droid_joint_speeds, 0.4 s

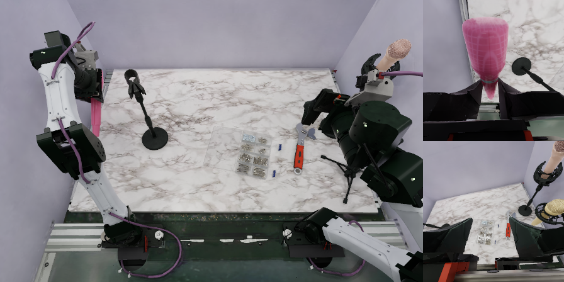R joints 33 47 72 -39 36 18, 249 -249 382, 98 -6 -19, -9 -98 -16, 87. L joints 19 119 128 -75 8 18, 426 445 210, 44 1 -90, 1 -100 -1, 34. Camera -119 46 840, 50 -1 -86, -1 -100 1

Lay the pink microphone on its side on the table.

[0.00, 0.00, 0.00, 0.00, 0.00, 0.00, 0.00, -0.04, 0.38, 0.08, -0.13, -0.15, -0.04, 1.00]
